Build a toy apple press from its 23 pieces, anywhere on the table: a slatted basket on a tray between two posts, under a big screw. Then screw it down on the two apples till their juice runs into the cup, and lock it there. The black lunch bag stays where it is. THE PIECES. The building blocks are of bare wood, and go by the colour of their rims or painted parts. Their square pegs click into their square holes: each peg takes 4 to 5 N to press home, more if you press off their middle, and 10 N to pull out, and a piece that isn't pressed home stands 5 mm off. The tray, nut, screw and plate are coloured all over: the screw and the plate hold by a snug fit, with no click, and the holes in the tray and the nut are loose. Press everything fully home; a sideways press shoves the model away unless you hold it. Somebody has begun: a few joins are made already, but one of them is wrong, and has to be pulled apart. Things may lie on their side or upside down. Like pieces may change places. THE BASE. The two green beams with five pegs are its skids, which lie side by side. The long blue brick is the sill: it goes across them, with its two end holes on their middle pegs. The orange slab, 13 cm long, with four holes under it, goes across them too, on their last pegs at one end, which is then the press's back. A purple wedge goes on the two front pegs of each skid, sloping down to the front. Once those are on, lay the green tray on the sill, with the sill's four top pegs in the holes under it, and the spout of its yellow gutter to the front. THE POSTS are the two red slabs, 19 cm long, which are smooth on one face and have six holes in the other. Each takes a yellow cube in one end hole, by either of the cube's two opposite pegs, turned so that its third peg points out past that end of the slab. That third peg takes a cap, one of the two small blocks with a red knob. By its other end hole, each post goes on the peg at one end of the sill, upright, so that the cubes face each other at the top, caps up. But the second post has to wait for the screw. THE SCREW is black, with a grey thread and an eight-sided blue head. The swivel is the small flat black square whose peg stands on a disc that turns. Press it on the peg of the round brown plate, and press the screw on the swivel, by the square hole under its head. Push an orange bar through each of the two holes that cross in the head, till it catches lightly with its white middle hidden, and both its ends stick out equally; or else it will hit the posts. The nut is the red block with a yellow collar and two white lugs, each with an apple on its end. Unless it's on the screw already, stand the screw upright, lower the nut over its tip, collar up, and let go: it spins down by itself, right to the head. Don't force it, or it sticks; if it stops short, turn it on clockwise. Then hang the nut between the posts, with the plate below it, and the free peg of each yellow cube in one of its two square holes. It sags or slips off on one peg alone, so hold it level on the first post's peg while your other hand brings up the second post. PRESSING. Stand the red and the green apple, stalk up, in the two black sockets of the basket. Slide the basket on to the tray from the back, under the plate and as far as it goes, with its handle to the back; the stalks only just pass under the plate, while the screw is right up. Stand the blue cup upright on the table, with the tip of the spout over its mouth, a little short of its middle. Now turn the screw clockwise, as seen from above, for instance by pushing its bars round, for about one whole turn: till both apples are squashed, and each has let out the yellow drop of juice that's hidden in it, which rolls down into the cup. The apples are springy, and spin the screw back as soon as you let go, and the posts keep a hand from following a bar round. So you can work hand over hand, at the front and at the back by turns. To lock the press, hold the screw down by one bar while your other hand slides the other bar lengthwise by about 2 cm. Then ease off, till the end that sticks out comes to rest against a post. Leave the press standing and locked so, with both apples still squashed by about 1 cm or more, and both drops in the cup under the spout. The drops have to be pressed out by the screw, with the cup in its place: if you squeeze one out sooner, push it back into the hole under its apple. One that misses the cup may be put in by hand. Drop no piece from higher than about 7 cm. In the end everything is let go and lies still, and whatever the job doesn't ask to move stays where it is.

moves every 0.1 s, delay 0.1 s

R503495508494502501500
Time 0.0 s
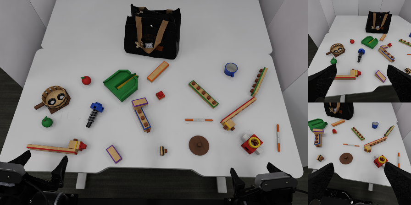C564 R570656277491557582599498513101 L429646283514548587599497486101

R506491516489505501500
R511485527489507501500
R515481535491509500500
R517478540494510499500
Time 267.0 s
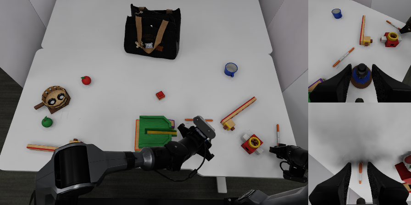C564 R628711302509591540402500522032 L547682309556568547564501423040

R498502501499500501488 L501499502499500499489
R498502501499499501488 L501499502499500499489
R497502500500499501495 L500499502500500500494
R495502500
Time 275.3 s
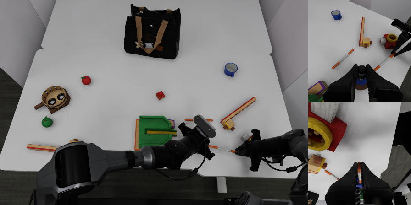C564 R581701297460591510473499404007 L548681309558567547563500422016

R502499503 L490526499497498506490
R502499502 L490527498497498507490
R502499502 L490526498498498507490
R502499502 L490526499498498507490
R502499502 L490526498497498506490
R502499502 L491526498497498506490
R502499502 L491526498497498506490
R501499502 L490526499498498506490
L490526499498498507490
L490527498497497507490
L490526498497498507490
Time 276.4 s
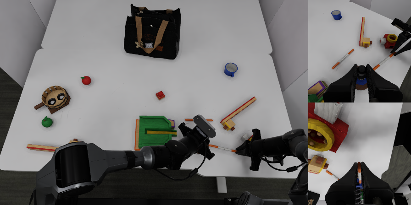C564 R581701298460591511472500404007 L548681309558567547563500423016

L491526498498498506490
R501498503501502499494 L491526498497498506490
R501497506501504499494 L491526498497498506490
R501497506501503499494 L491526498497498507490
R499497504 L490526498498498507490
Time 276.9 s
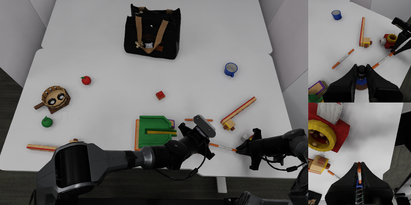C564 R582700298461591513470500405007 L548681309558567547563500423016

R497498502 L490526498498498507490
R497499501 L491526498497498506490
R497499500 L491526498497498506490
R498499500 L491526498498498507490
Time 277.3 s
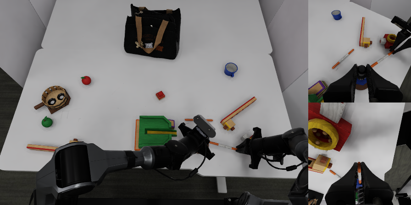C564 R581700299462591513469501405007 L548681309558567547563500423016

L490526498498498507490
L491526498498498507490
L491526498497498506490
L491526498497498506490
L491526498498498506490
L491526498498498507490
L491526498497498507490
R498502498499499501494 L491526498497498507490
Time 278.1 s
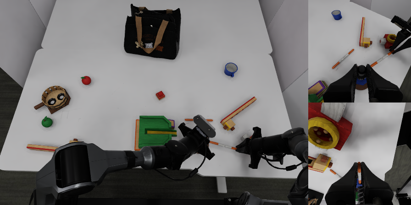C564 R581699300462591514469501405007 L548681309558567547563500423016

R498504496498497502494 L491526498497498506490
R497504497498498502494 L491526498497498506490
R497504497 L491526498497498506490
R497503497 L491526498498498507490
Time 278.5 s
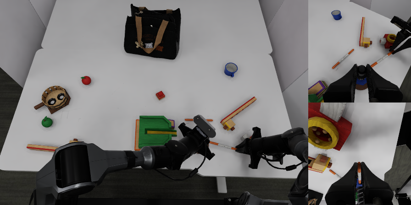C564 R581700299462591513470501405007 L548681309558567547563500423016

R497502498 L490526498498498507490
R497502498 L490526498498498507490
R498503498 L491526498497498506490
R498503497 L491526498497498506490
R498502497 L491526498497498506490
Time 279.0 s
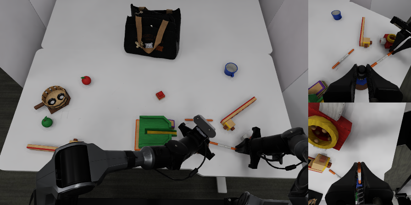C564 R581700299461591513470501405007 L548681309558567547563500423017

R498502498 L490526498498498507490
R498502498 L490526499498498507490
R498502498 L490526498498498507490
R498502497 L491526498497498506490
R498502498 L491526498497498506490
R498502498 L491526498497498506490
R498502498 L490526498498498507490
R498502498 L490526498498498507490
R499502498 L490526499498498507490
R499501498 L491526498497498506490
R498501498 L491526498497498506490
R498501498 L491526498498498507490
R498501498 L490526498498498507490
R498501498 L491526498498498507490
R499501498 L491526498497498506490
R499501498 L491526498497498506490
R498501498 L491526498497498506490
R498501498 L491526498498498507490
R498501498 L490526498498498507490
R499501497499497501494 L490526498498498507490
R498502496499495501494 L491526498497498506490
R498501497499496500494 L491526498497498506490
R499500497499497500494 L491526498497498506490
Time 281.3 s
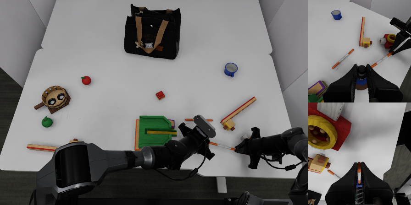C564 R580700299461591512471500404007 L548681309558567547563500423016

R499500497 L490526498498498507490
R500500498 L490526498498498507490
R500500498 L491526498498498507490
R500500498 L491526498497498506490
R500500498 L491526498497498506490
R500500498 L491526498498498506490
R500500498 L490526498498498507490
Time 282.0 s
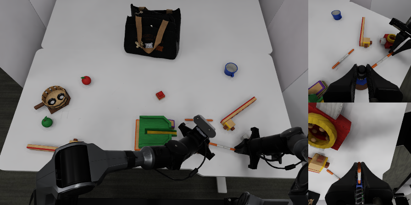C564 R580701299461591511473500404007 L548681309558567547563500423017

L490526498497498507490
L491526498497498507490
L491526498498498507490
L491526498497498506490
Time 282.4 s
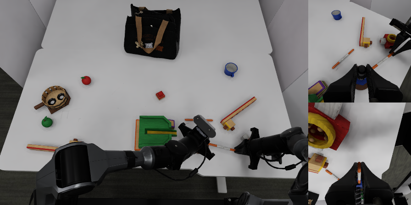C564 R580701298460591510473499404007 L548681309558567547563500423017

R501499501501501500494 L491526498497498506490
R501498503 L491526498497498506490
R502498502 L490526499498498507490
R502498502 L490526498498498507490
R502499501 L490526498498498507490
L491526498497498507490
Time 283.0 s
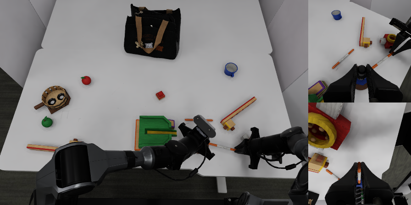C564 R580700299460591511473500404007 L548681309558567547563500423017

L491526498497498506490
L491526498498498506490
L491526498497498506490
L491526498497498507490
L491526498497498507490
L490526498498498507490
L491526498497498506490
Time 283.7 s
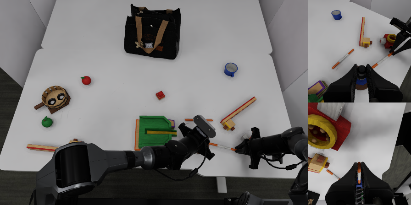C564 R581700299460591511473500404007 L548681309557567547563500423017

R498500501 L491526498497498506490
R497500503501501500494 L491526498498498506490
R496500503 L490526499498498507490
R496500503 L490526498497498507490
R495499503 L490527498497498507490
R495499503 L491526498498498507490
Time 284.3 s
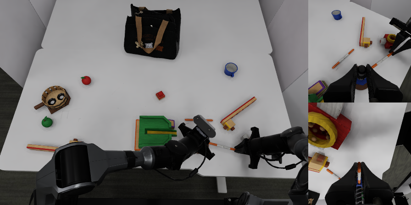C564 R580700299460591511473500404007 L548681309557567547564500423017

R494500503 L491526498498498506490
R494502503 L491526498497498506490
R493501503 L491526498497498506490
R492499503 L491526498497498507490
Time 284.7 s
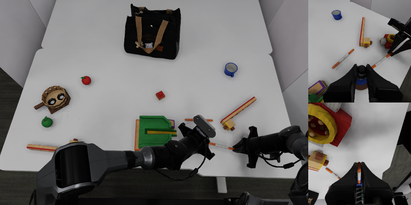C564 R578700300460591511474500403007 L548681309557567547564500423017

R491500502 L490526499498498507490
R490501502 L491526499498499507490
R491502502 L491526498497498506490
R491501502 L491526498498499507490
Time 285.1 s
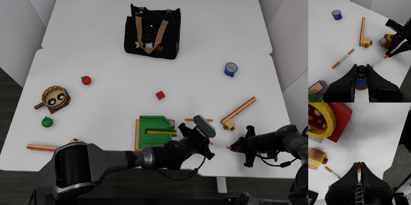C564 R576700301460591511474500403007 L548681309557567547564500423017

R491499502 L491526499498498507490
R491499502 L490526498498498507490
R491500502 L491526498497498507490
R490501502 L491526498497499507490
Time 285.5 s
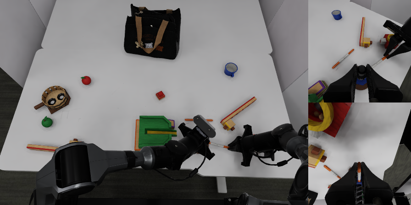C564 R574700301460591511474500403007 L548681309557567547564500423017

R490502502 L491526498498499506490
R490501502 L491526498498498506490
R489499502 L491526499498498507490
R490499502 L490526498497498507490
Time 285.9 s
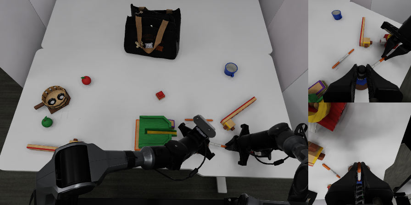C564 R571700302460591511474500403007 L548681309557567547564500423017

R490500501 L491526498498499507490
R490502501 L491526498498499507490
R490502501 L491526498497498507490
R490501502 L491526498498498507490
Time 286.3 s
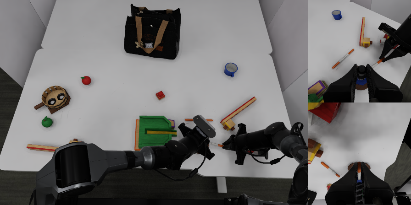C564 R569700303460591511474500403007 L548681309557567547564500423017

R490499502 L491526498498498507490
R490498502 L491526498497498506490
R490500502 L491526498498499506490
R490502502 L491526498498499507490
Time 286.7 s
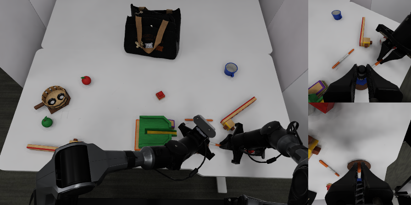C564 R566700303461591511473500404007 L548681309557567547564500423017

R491502501 L491527498497498507490
R491501502 L490526499497498507490
R492499502 L491526499498498507490
R493499502 L491526498498498507490
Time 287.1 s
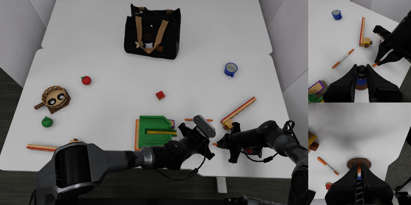C564 R564700304461591511474501404007 L548681309557567547564500423017

R493501502 L491526498497498506490
R492502502 L491526498497499506490
R493502501 L491526498498499507490
R494501501 L491526498498498507490
